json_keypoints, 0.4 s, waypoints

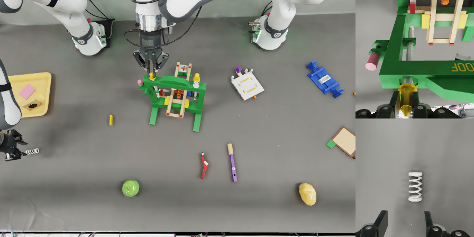R 642 -715 105, 2 -2 -100, -98 -20 -1, 45. L 396 -90 335, 49 -9 -87, 15 99 -1, 16. Camera 827 39 1061, -32 -4 -95, 0 100 -4
{"right": {"points": [639.3, -712.8, 224.6, 673.5, -709.0, 105.1, 609.6, -721.8, 104.2]}, "left": {"points": [336.7, -79.9, 438.5, 398.7, -72.5, 334.4, 393.3, -108.4, 334.9]}}

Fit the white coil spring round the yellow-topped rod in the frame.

{"right": {"points": [639.5, -712.7, 224.8, 673.8, -708.9, 105.2, 609.5, -721.8, 104.4]}, "left": {"points": [337.4, -78.3, 464.6, 397.7, -78.7, 360.4, 394.5, -98.5, 360.6]}}
